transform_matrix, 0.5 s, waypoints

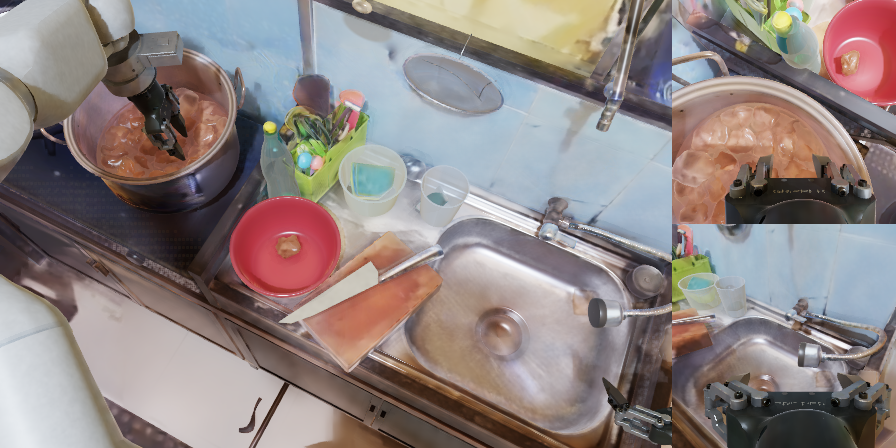R 294 -341 186, 77 22 -60, 27 -96 0, 102. L 598 404 193, 3 -15 -99, -99 -16 0, 48. Camera 81 74 1007, 44 5 -90, 12 -99 0
right matrix: 0.573 0.272 0.773 0.294 0.162 -0.962 0.218 -0.341 0.803 0.001 -0.596 0.186; gripper: 0.102
left matrix: 0.162 -0.986 0.026 0.598 -0.974 -0.164 -0.154 0.404 0.156 0.000 -0.988 0.193; gripper: 0.048

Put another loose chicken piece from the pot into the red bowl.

left matrix: 0.161 -0.986 0.035 0.601 -0.973 -0.164 -0.164 0.409 0.167 -0.008 -0.986 0.173
